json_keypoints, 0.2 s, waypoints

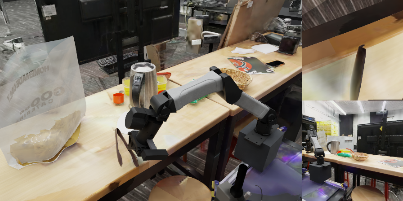R 291 516 34, 30 30 -90, 25 89 38, 3. Camera -287 938 679, 63 -58 -52, -68 -73 0
{"arm": {"points": [255.0, 479.7, 142.6, 288.6, 505.4, 29.7, 294.2, 525.9, 38.4]}}

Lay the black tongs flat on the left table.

{"arm": {"points": [256.5, 483.6, 128.1, 290.4, 512.4, 16.3, 295.2, 530.2, 24.1]}}
